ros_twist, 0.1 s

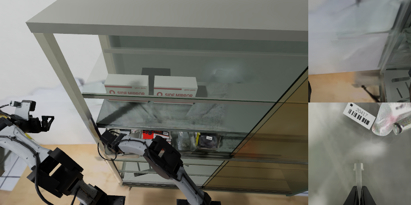R 321 160 14, 60 -4 -80, -5 -100 2, 6. L 275 511 294, 83 1 -55, 0 -100 -1, 98. Camera -123 -14 877, 66 2 -75, 5 -100 1

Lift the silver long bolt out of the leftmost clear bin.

right_twist: {linear: {x: -0.001, y: -0.012, z: 0.037}, angular: {x: -0.21, y: -0.18, z: 0.32}}
right_gripper: {position: 0.000}
left_twist: {linear: {x: 0.000, y: 0.000, z: 0.000}, angular: {x: 0.00, y: 0.00, z: 0.00}}
left_gripper: {position: 0.098}
